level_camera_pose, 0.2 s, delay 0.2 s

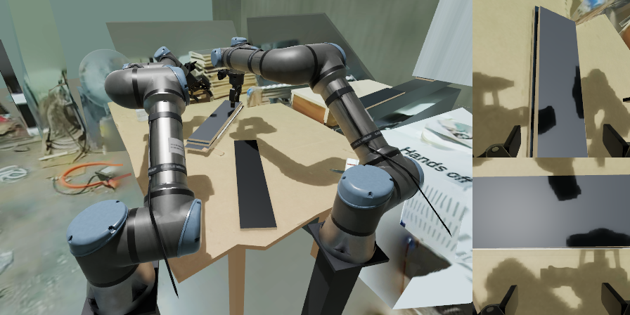R -7 455 1263, -6 100 1, 27 1 96, 88. L -170 427 1303, 55 76 33, 83 -50 -24, 88. Camera 584, 0 53 85, 100 0 0
R498614566494600501527501596088 L457607576555576533583450476088

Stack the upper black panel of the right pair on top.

R498613566494600501527500596087 L457606576555577533583450476088
